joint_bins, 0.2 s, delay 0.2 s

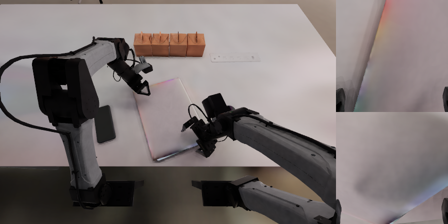R joints 18 81 36 -38 -25 71, 191 -94 38, -2 44 -90, -78 -57 -26, 98. L joints -4 134 108 -65 27 45, 442 122 45, -4 -45 -89, -75 -58 32, 98. Camera 59 2 583, 43 0 -90, 0 -100 0

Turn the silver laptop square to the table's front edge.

128 128 128 128 128 128 255 128 128 126 129 129 128 255
